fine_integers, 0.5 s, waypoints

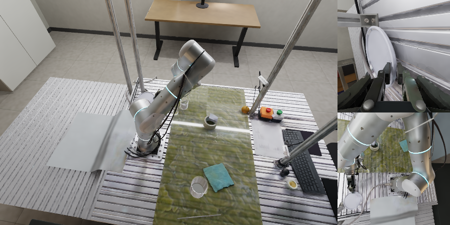R -44 428 20, -78 0 -62, 62 0 -78, 12. Camera 233 -563 1150, -10 60 -79, 99 15 0
-4375,42779,1969,-16829,-16816,8151,1180

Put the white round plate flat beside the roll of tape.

-4211,42774,4410,-16844,-16809,8127,42
